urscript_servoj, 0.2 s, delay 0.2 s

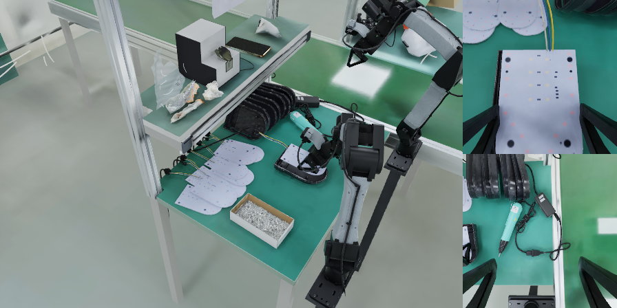R joints -12 78 98 -83 -7 -11, 281 -352 302, 46 3 -89, 1 -100 -2, 98. L joints -65 112 73 -32 -39 -63, 271 -18 61, 68 4 -74, 8 -100 1, 91. Camera -85 952 1059, 41 -59 -70, -82 -58 0
servoj([-0.2175, 1.3597, 1.7032, -1.4510, -0.1231, -0.1965]) # right
rq_move(0) # right
servoj([-1.1311, 1.9596, 1.2674, -0.5540, -0.6812, -1.1009]) # left
rq_move(19) # left

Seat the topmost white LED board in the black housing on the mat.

servoj([-1.1211, 1.9823, 1.2276, -0.5016, -0.6535, -1.0865]) # left
rq_move(51) # left
